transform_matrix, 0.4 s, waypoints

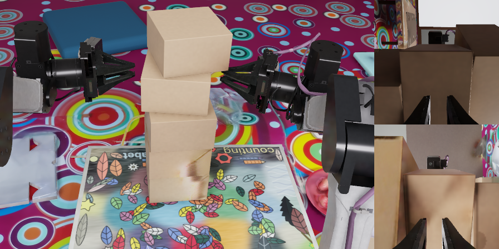R 461 -147 264, 36 93 0, -1 0 -100, 13. L 483 49 261, 13 -99 0, 2 0 100, 13. Camera -249 5 714, 77 -9 -63, -7 -100 5
right matrix: 0.934 -0.007 0.357 0.461 -0.357 0.000 0.934 -0.147 -0.007 -1.000 -0.003 0.264; gripper: 0.013
left matrix: 0.991 0.023 0.135 0.483 0.135 0.000 -0.991 0.049 -0.023 1.000 -0.003 0.261; gripper: 0.013

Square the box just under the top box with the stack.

right matrix: 0.940 -0.008 0.340 0.460 -0.340 0.000 0.940 -0.139 -0.008 -1.000 -0.003 0.261; gripper: 0.012
left matrix: 0.993 0.020 0.120 0.480 0.120 0.000 -0.993 0.042 -0.020 1.000 -0.002 0.259
